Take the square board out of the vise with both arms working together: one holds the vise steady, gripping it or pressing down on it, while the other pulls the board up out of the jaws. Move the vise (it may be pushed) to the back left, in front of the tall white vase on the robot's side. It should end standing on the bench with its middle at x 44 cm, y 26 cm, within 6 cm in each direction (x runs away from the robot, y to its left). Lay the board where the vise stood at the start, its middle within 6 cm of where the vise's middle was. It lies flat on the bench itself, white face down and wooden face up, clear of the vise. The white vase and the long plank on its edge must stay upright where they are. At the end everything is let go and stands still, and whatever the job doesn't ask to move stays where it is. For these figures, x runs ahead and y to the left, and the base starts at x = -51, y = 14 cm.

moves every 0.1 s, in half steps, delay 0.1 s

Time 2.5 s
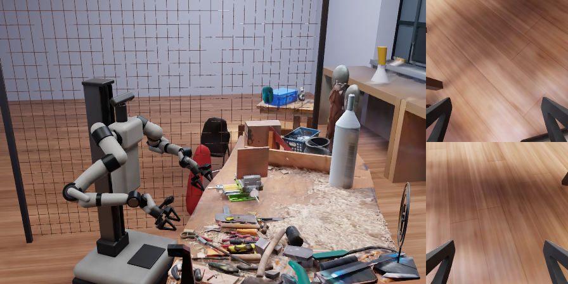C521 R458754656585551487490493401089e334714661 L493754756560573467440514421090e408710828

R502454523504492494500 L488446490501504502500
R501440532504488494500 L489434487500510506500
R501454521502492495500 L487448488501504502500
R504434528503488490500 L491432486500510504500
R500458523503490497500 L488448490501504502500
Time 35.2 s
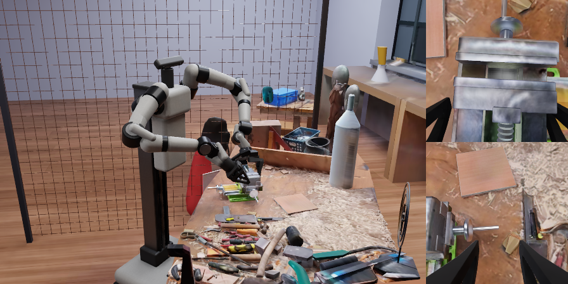C521 R537682621574567507508501400041e422626610 L543697659511582444403498477091e532609754

R525502505499496503500 L598490551502484489500
R540504509499494503500 L619490556504484488500
R530498508 L603490548505486487500
R535498512498496501500 L605490546504486485500
R544506514498494504500 L604490542502488489500
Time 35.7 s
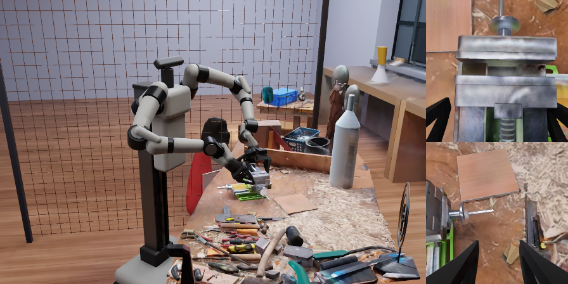C521 R543683622572569508511501401041e428630611 L555696665516582445404499472091e532607757

R534504511e532524507 L583494535503490491500
R536498517500494500500e531524510 L593492540504488488500
R545506515501494502500 L604492545505488489500
R531510513 L591492540505488489500
R535502515500494500500 L597490542504488488500
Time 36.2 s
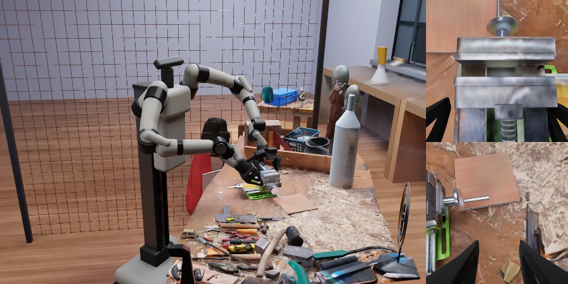C521 R553685624570570511514501401041e437634613 L568696668518581445405499468092e532607757

R543502514498492501500 L597490542503488491500
R533504509 L577492537504490492500
R535502519499494503500 L587490542505490489500
R543508517499494506500 L594492545504490492500
R532504512 L579490538504490492500
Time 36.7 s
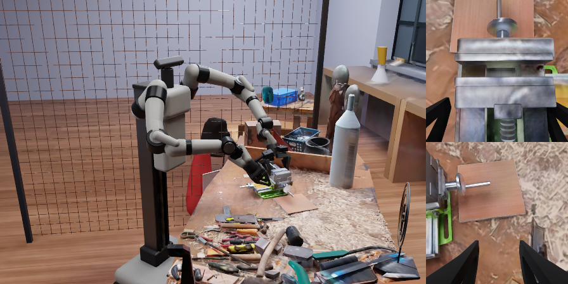C521 R561687624567573512518500402041e445634616 L580697671518581444406498466092e532607756

R534502518500494500500 L587490545505488489500
R540510516498494501500 L592490546504488492500
R529512507 L577492541504490492500
R500500500500500500500 L500500500500500500500
R500500500 L500500500500500500500
